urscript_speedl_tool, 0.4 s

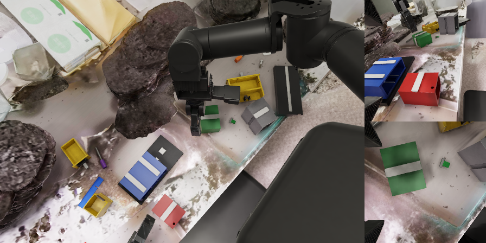R 60 874 288, 14 99 -10, -13 -8 -99, 108. L -97 799 -25, 35 55 75, -40 82 -41, 108. Camera 946, 0 95 31, 100 0 0

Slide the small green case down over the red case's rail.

speedl(in_tool([0.001, -0.033, 0.023, 0.18, 0.18, -0.30]), a=5) # right
rq_move(0) # right
speedl(in_tool([0.000, -0.001, 0.000, 0.00, 0.00, 0.00]), a=5) # left
rq_move(1) # left
